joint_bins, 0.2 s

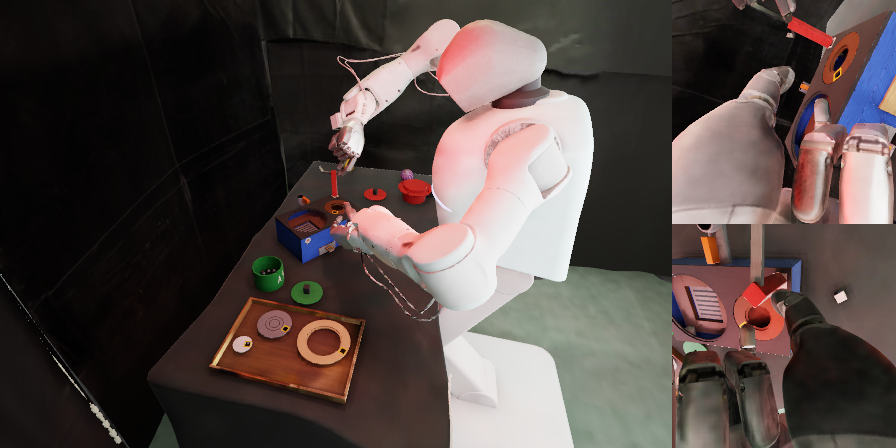R joints 131 -29 -62 86 -131 -46 24, 494 -126 200, 48 12 -87, 19 -98 -3, 33, tips -46 -74 198, -44 -115 198, -24 -78 95, -3 -79 90, 15 -86 80. L joints 61 -63 3 113 7 -22 -9, 415 71 167, 24 -97 0, 32 8 -94, 34, tips -48 74 196, -47 116 196, -26 77 97, -6 78 92, 12 85 81. Camera 159 968 784, 24 -78 -58, -95 -30 0

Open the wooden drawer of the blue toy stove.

128 128 128 128 128 128 128 95 128 128 128 128 128 128 128 128 128 128 128 128 128 128 128 105 133 147 123 168 124 123 96 128 128 128 128 128 128 128 128 128 128 128 128 128 128 128
